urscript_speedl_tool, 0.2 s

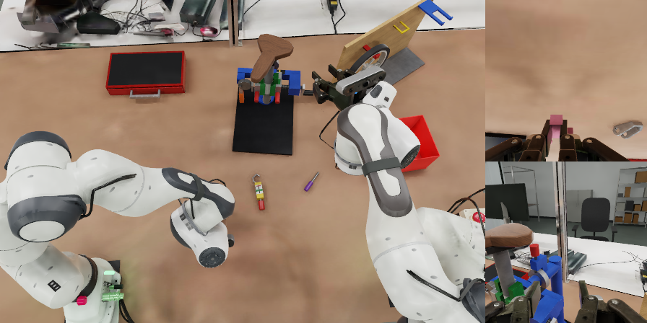R 219 829 644, -42 24 87, 90 -1 44, 49. L -112 1207 393, -9 73 67, -99 1 -14, 13. Camera 1267, -1 91 41, 100 1 0

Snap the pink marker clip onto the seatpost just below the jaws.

speedl(in_tool([0.000, 0.000, 0.000, 0.00, 0.00, 0.00]), a=5) # right
rq_move(114) # right
speedl(in_tool([-0.011, 0.005, -0.014, 0.00, 0.00, 0.01]), a=5) # left
rq_move(255) # left
